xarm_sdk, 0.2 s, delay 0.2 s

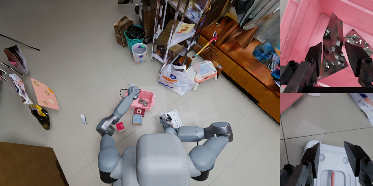R 408 -177 167, 71 -7 -70, 32 -85 41, 38. L 607 123 169, 27 5 -96, 20 -98 1, 35. Camera 32 57 1492, 42 0 -91, -2 -100 -1
right.set_servo_cartesian([407.6, -176.7, 167.0, 149.8, -35.6, 39.5])
right.set_gripper_position(321)
left.set_servo_cartesian([606.9, 123.0, 168.8, 179.3, -16.0, 11.9])
left.set_gripper_position(291)

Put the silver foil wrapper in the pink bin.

right.set_servo_cartesian([316.6, -234.2, 102.7, 142.6, -33.8, 37.4])
right.set_gripper_position(239)
left.set_servo_cartesian([614.7, 120.5, 57.9, 180.0, -14.7, 10.7])
left.set_gripper_position(207)
